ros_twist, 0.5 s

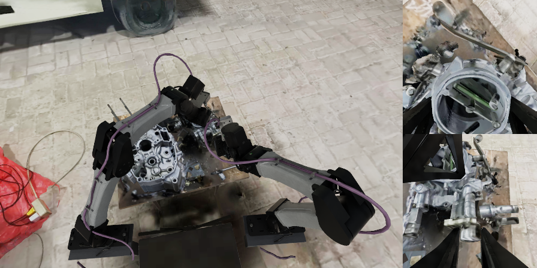R 313 -142 132, 74 24 -63, 30 -95 -1, 22. L 412 -67 124, 28 -36 -89, -55 -82 16, 74. Camera -118 -36 872, 52 -4 -85, -7 -100 0

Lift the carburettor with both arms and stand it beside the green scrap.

right_twist: {linear: {x: -0.047, y: -0.106, z: 0.001}, angular: {x: 0.01, y: 0.01, z: 0.48}}
right_gripper: {position: 0.000}
left_twist: {linear: {x: -0.088, y: -0.071, z: 0.013}, angular: {x: 0.01, y: -0.05, z: 0.48}}
left_gripper: {position: 0.032}
